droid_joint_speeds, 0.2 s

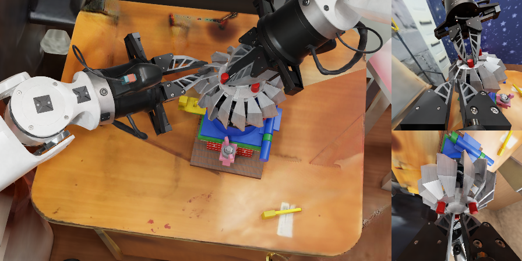R joints 13 -74 -64 -62 -94 23 -54, 471 -38 234, -14 65 -74, -98 -22 -1, 10. L joints 40 -47 -7 -78 -36 -16 -18, 498 4 202, 40 -86 -32, -90 -30 -32, 6. Camera 95 19 924, 39 -1 -92, -2 -100 0

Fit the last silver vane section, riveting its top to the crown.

[-0.01, -0.01, 0.01, 0.03, 0.00, 0.00, -0.01, 1.00, -0.02, 0.20, -0.01, -0.17, -0.02, 0.03, -0.08, 0.92]
